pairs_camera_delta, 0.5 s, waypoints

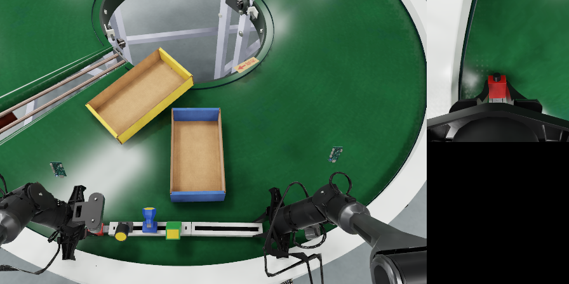R 109 214 840, -60 41 69, -2 -87 50, 30. L -290 205 817, 26 44 86, -2 -89 46, 23. Camera 850, 5 -48 -88

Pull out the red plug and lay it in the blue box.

R: position x=+4 y=+4 z=+5 rotation rx=+0.6 ry=+1.3 rz=-0.8 grip=-30 | L: position x=+2 y=-42 z=-33 rotation rx=-0.9 ry=+0.3 rz=+0.2 grip=-23
